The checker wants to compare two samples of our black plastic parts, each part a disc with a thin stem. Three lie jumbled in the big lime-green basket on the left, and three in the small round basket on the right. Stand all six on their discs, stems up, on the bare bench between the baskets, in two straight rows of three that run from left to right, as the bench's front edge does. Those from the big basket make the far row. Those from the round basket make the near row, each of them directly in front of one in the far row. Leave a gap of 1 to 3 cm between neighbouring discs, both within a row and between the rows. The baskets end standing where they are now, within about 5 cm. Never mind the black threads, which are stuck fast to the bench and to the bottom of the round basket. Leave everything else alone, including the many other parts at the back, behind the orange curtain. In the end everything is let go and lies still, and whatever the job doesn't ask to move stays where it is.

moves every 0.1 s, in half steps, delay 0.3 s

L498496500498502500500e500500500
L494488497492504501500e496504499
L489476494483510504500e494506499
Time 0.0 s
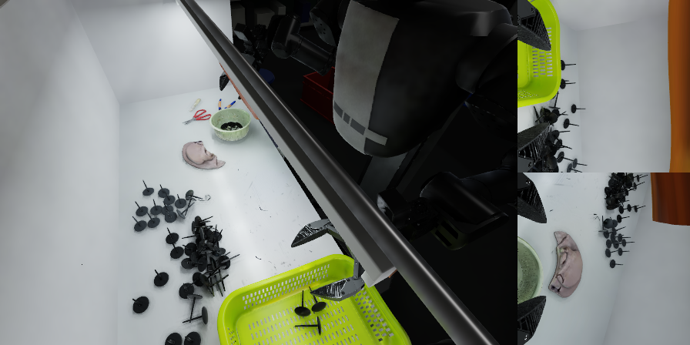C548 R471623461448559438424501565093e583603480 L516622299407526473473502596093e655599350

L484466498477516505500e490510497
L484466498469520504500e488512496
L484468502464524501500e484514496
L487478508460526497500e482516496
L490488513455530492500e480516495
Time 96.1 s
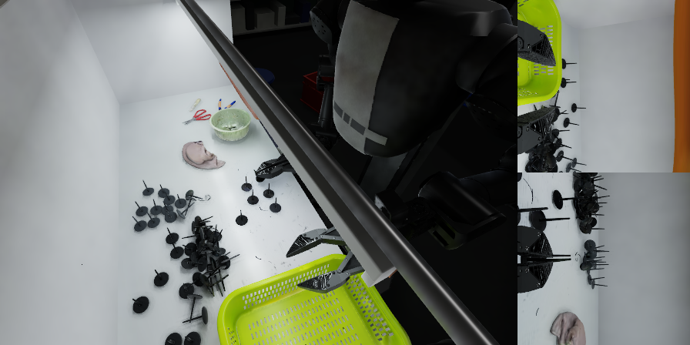C548 R498661398408512464464500593004e576603485 L515622300407527473472500596056e655599350

hold
R500504498
R500506498
R500508498
R500508498
R502508498
R502506498
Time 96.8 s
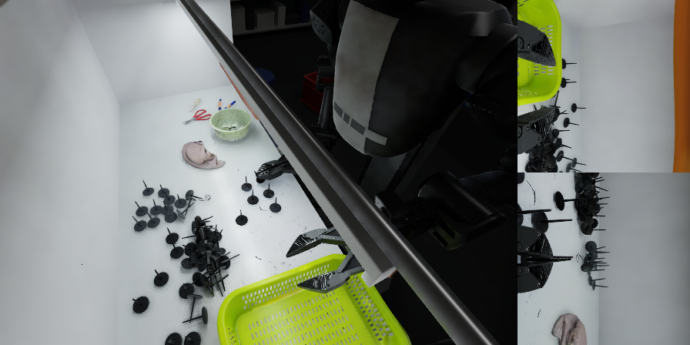C548 R498662398408512464464500593004e576604484 L515622300407527473472500596056e655599350

R500506498
R500508498
R500508498
R502508498
R503506496
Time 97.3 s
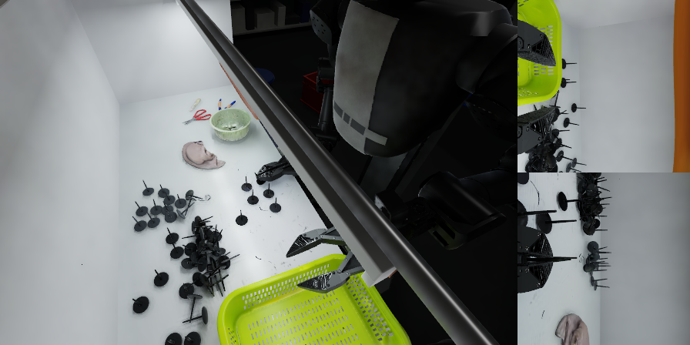C548 R498663398408512464464500593004e576605483 L515622300407527473472500596056e655599350

R501504496
R500502498
hold
hold
hold
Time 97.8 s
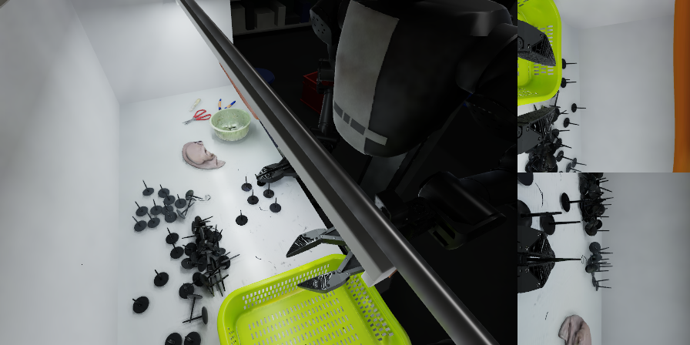C548 R499665397408512464464500593004e576606481 L515622300407527473472500596056e655599350

R500502500502500500540
R500500500502500500540
R500500500500500500533
R500498500500500500514
R500500500500500500505
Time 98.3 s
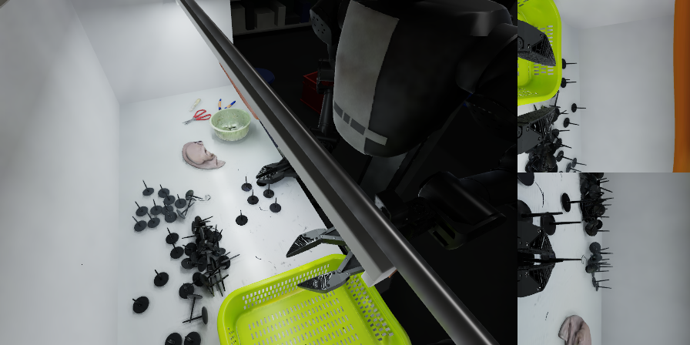C548 R499665397408512464463500593021e576606481 L515622300407527473472500596056e655599350

hold
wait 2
R506490503
R511480506
R517476508
R517476510
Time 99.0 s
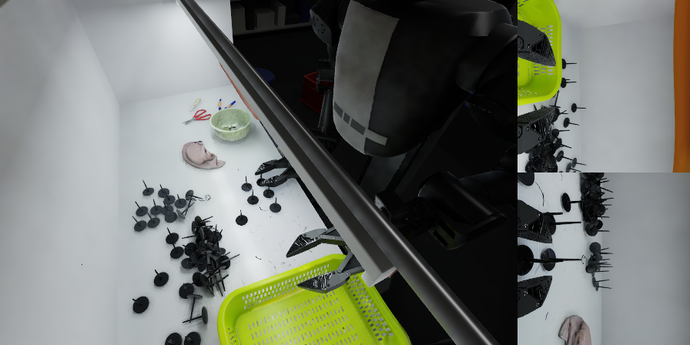C548 R499664397408512464463500593044e576605482 L515622300407527473472500596056e655599350

R517476510
R517476510
R511486508
R505484505
R503476504
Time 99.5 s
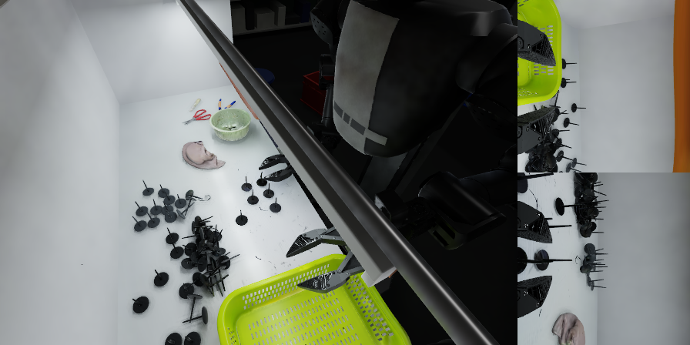C548 R503659399408512463463500593044e578602486 L515622300407527473472500596056e655599350

R505470505
R507472507
R507474507
R505474505
R505474505
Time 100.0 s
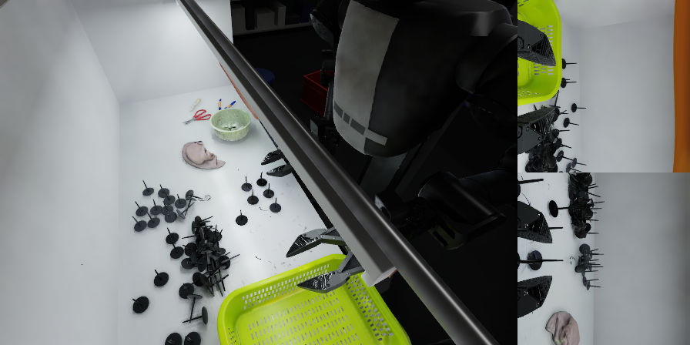C548 R505652399408512463463500593044e580598490 L515622300407527473472500596056e655599350

R505472505
R507472507
R505474505
R503486504
R499494504
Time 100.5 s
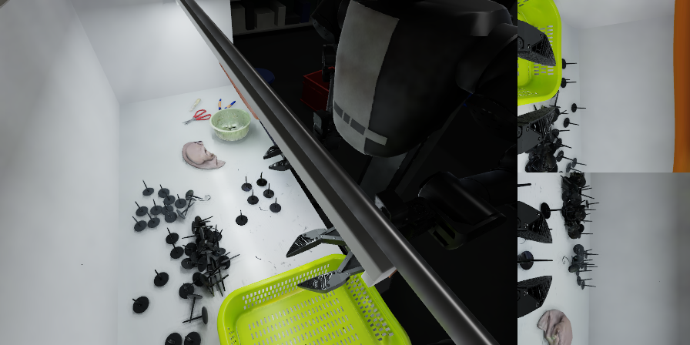C548 R506646400408512464463500593044e581595493 L515622300407527473472500596056e655599350

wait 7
R498502498e500500500
R493502489500494500500e496502499
R487504478502488502500e492504499
R478504471503484504500e488508496
R473508462505482505500e484512496
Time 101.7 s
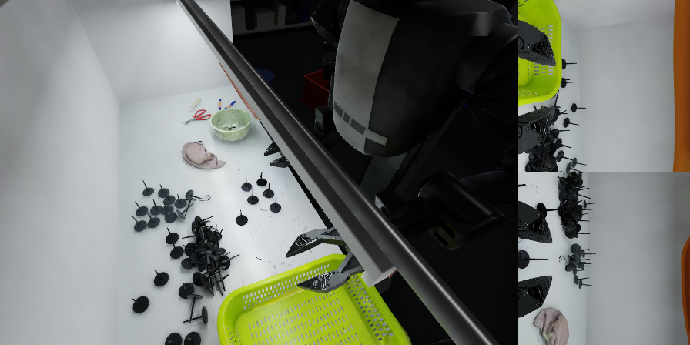C548 R507644400408512463463500593044e581594494 L515622300407527473472500596056e655599350

R467510457505478505500e480514495
R464510453505472505500e478514495
R462512453507472505500e476514495
R464514453508470503500e474514495
R464512453508468503500e473514494
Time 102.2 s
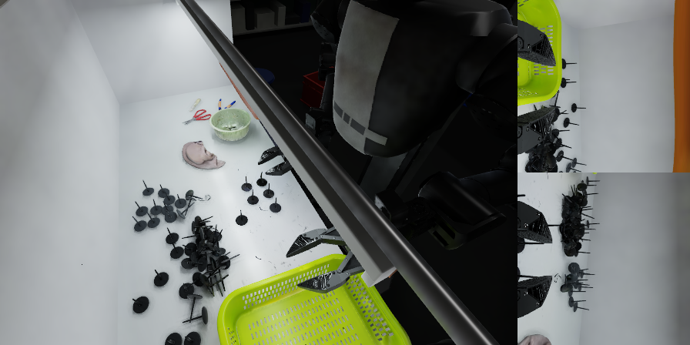C548 R502646390416512447446496584044e578596494 L515622300407527473472500596056e655599350

R463512459508468503500e471514494
R467512461508468501500e469514494
R470510468508468499500e469514494
R471506472506468499500e469512494
R475502478506468499500e469512492
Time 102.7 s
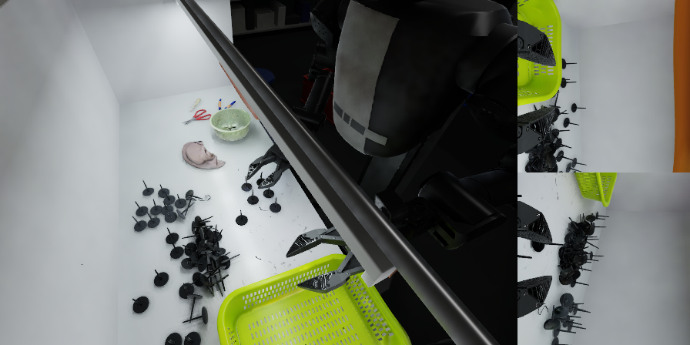C548 R495651378435516425424490564044e571599493 L515622300407527473472500596056e655599350

R478500485506470499500e471510492
R479496491504472497500e473510494
R483494494504474497500e473508494
R484492498504478499500e474506495
R490490501503480496500e478506495
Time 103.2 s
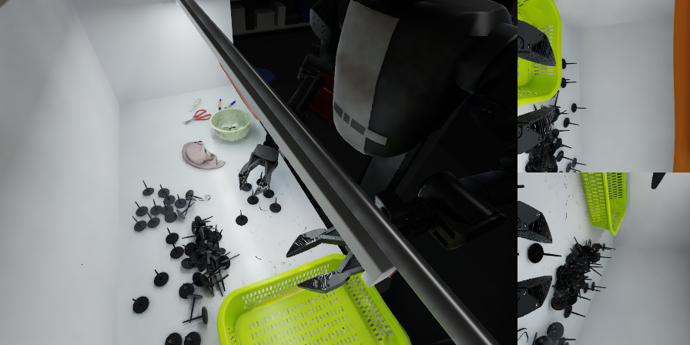C548 R491653371464523410407490535044e564602491 L515622300407527473472500596056e655599350

R492490503503482496500e480506495
R492490503502486498500e484504496
R494492503500490498500e488504496
R496496501500494500500e492502497
R496500501e496502499
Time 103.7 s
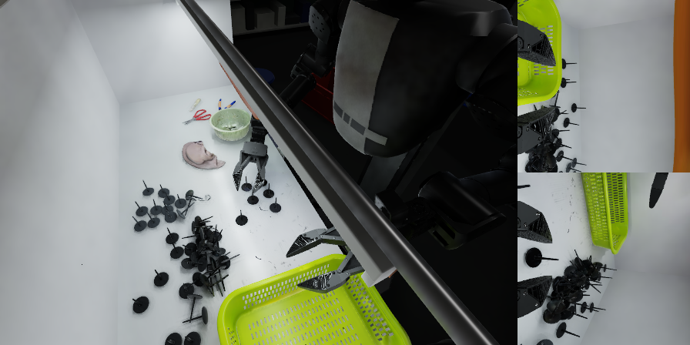C548 R489651371481527405402493517044e559603490 L515622300407527473472500596056e655599350

hold
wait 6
R497508492508494497494
R494516483519490492494
R493508475519488494488
R497506473517488496488
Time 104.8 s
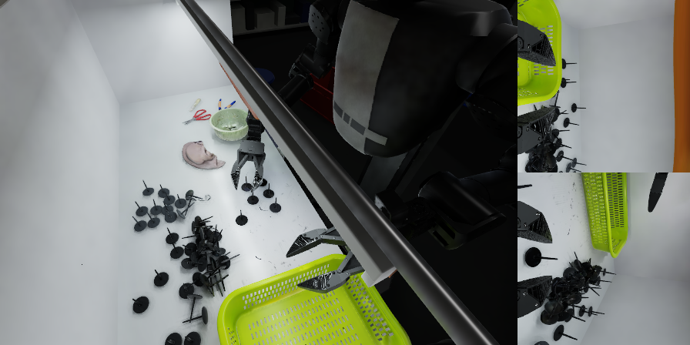C548 R489651372485528405401493514043e557603490 L515622300407527473472500596056e655599350

R497512475517488494488
R499510476515490496488
R499504480510492497488
R502506482506494497489
R500510484506496499493
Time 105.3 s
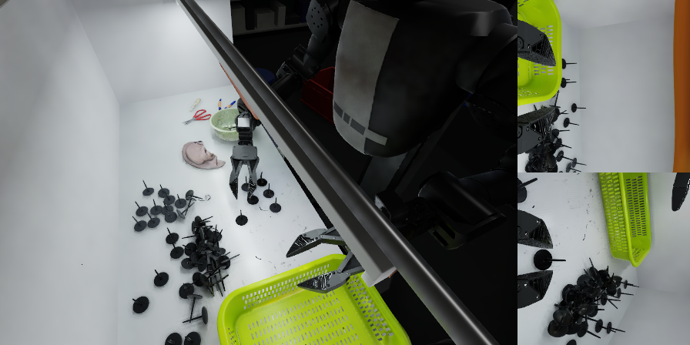C548 R487656367496545411400498504027e547604488 L515622300407527473472500596056e655599350

R502514484506496499500
R502510484504496497500
R502510486
R502508488504498499500
R503508492
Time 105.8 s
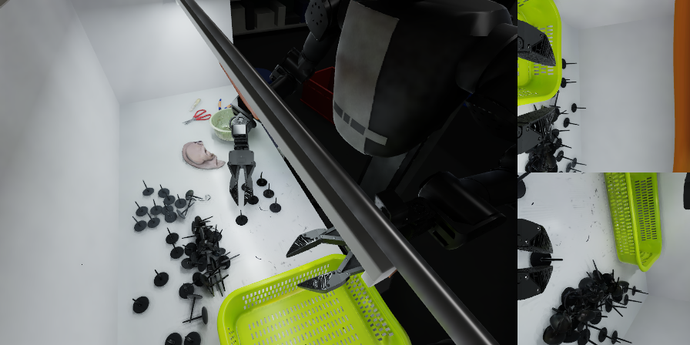C548 R487659363501552414400500499015e541606484 L515622300407527473472500596056e655599350

R501502490
R505506491
R505508493
R503508492
R501506492
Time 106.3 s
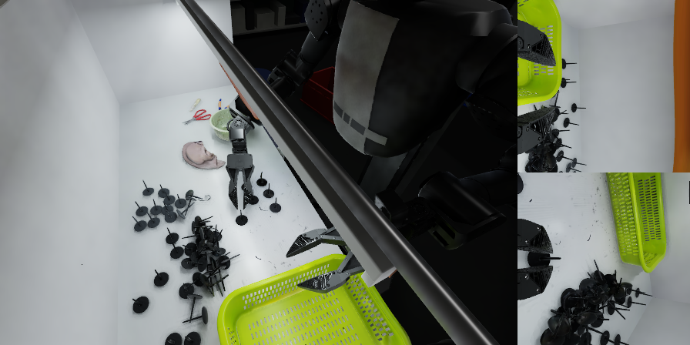C548 R487660361502553415400500498015e539607481 L515622300407527473472500596056e655599350

R503506492
R503506492
R503506492
R501504490
R501504490
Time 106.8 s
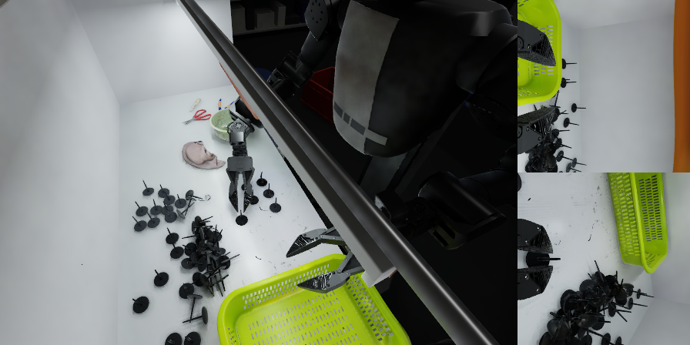C548 R487662360502553415400501498015e539607480 L515622300407527473472500596056e655599350

R503506492
R503506492
R503506492
R501504494
R503502496
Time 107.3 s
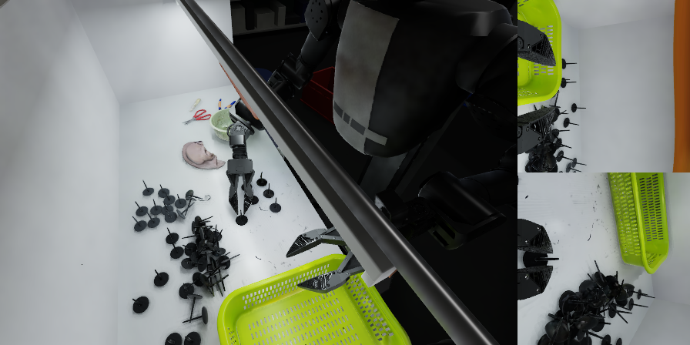C548 R487663358502553415400501498015e538608479 L515622300407527473472500596056e655599350

hold
hold
hold
hold
hold
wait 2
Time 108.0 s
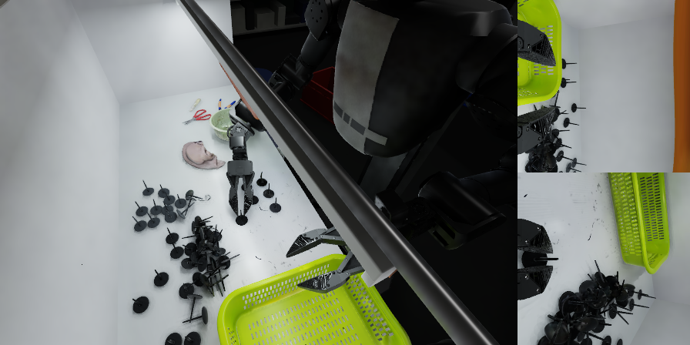C548 R487664358502553415400501498015e538608478 L515622300407527473472500596056e655599350

hold
R500502500500500500494
R500500500500500500494
R500500500500500500492
R500500502500500500493
R500500502500500500495
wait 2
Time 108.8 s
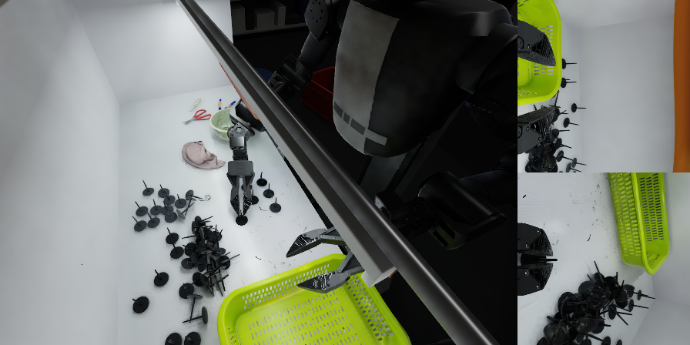C548 R487664358502553415400501498004e538608478 L515622300407527473472500596056e655599350

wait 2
R502490500500500500504
R506478503
R504482503
R511492506502498500500
R519496509502496500500
R523496507502494500500
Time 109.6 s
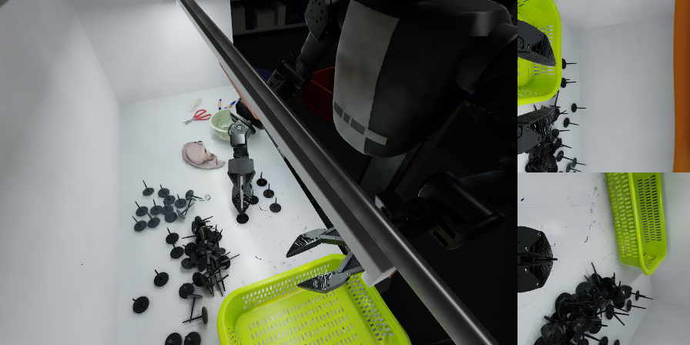C548 R488661358502553415400500498003e538608479 L515622300407527473472500596056e655599350

R523498507504494501500
R521498507504494501500
R522498505502494498500
R516502504
R514502504502496500500
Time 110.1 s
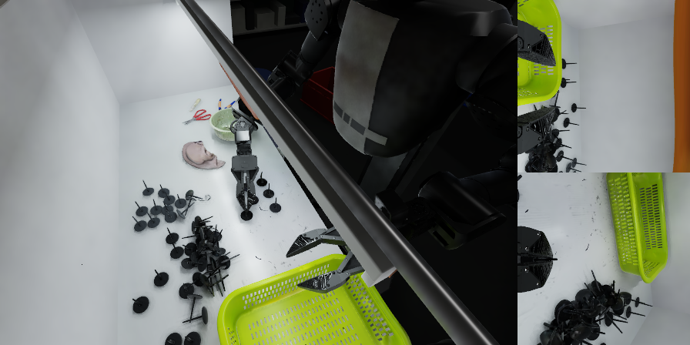C548 R492660359505555416400500494003e539606482 L515622300407527473472500596056e655599350

R516504504504496501500
R516504504
R516502504502496500500
R513504506504496501500
R512502504502496500500
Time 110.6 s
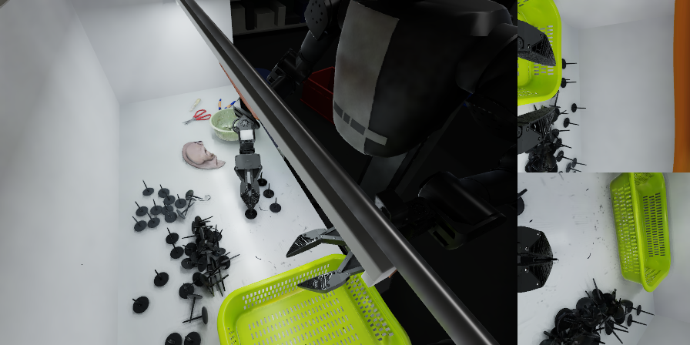C548 R495659360507556418400500491003e538606483 L515622300407527473472500596056e655599350

R510500501502496500500
R510502503
R510502503502496500500
R510502503
R510502501502496498500
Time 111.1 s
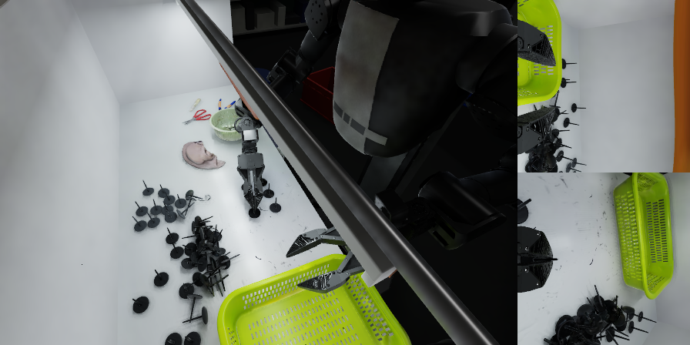C548 R498660361509558419401500488003e538605484 L515622300407527473472500596056e655599350

R510502501
R508502501
R508500503502498500500
R510502503502496500500
R508502503
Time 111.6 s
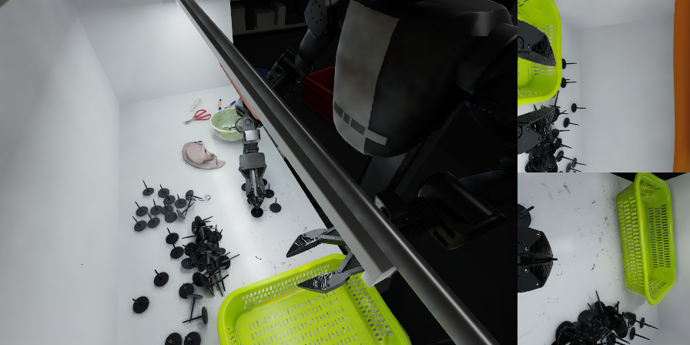C548 R500660362512559420401500486003e538604485 L515622300407527473472500596056e655599350

R506502501
hold
hold
hold
hold
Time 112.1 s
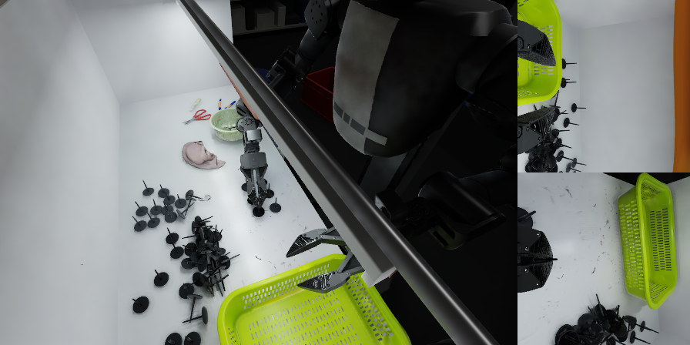C548 R501660363513560421401500484003e538604485 L515622300407527473472500596056e655599350

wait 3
R500502500
R500506502
R500510502
R500512502
R498510502
R498510502
R498510502
R498508502
R498504502
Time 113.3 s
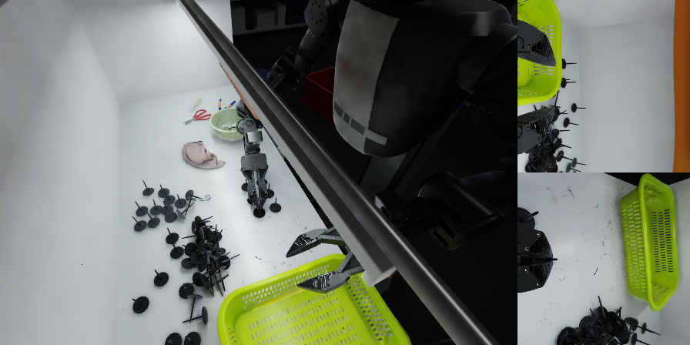C548 R502662363513560421401500484003e538604485 L515622300407527473472500596056e655599350

hold
hold
hold
R498502500502500500540
R498502500502500500540
R500498498500500500533
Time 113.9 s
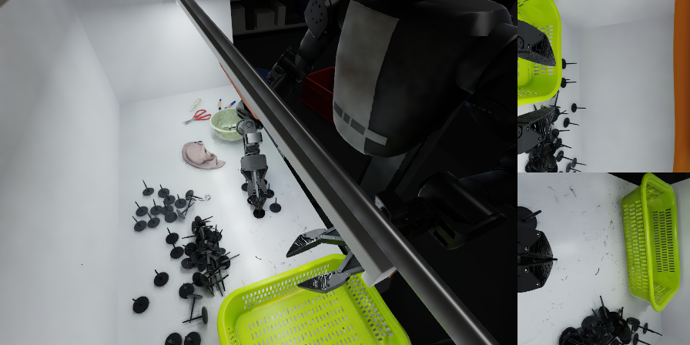C548 R501663363513560421401500484003e538604485 L515622300407527473472500596056e655599350

R498496498500500500515
R498498498500500500506
hold
hold
hold
